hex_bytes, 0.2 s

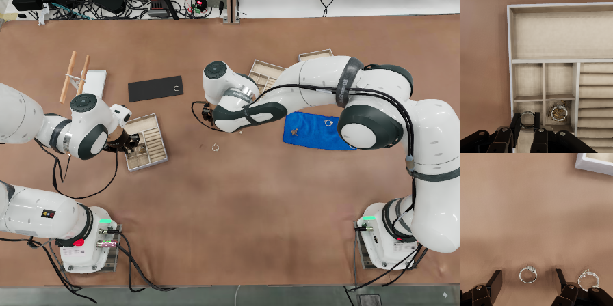R -45 1024 516, 1 100 -1, 99 -1 -16, 68. L -404 994 391, 0 100 0, 95 0 31, 21. Camera 1035, -1 93 35, 100 1 0

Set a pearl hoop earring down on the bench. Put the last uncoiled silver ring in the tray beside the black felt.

7FD8107FB7F07FF7FDAFA8008008008008008004FF
